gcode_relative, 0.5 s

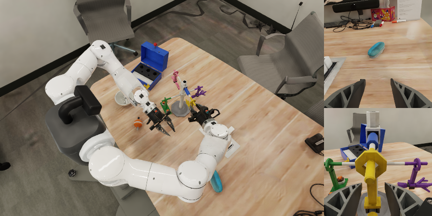R 521 -106 219, 23 92 -32, 97 -25 0, 31. L 342 -133 163, 13 -92 -38, -99 -9 -11, 33. Camera 44 -447 1146, 31 41 -86, 79 -61 0

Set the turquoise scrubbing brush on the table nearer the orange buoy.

T1 G91 G1 X-5.7 Y-23.9 Z8.8 A0.0 B0.0 C0.0 S31.9
T2 G91 G1 X0.0 Y0.0 Z0.0 A0.0 B0.0 C0.0 S33.1
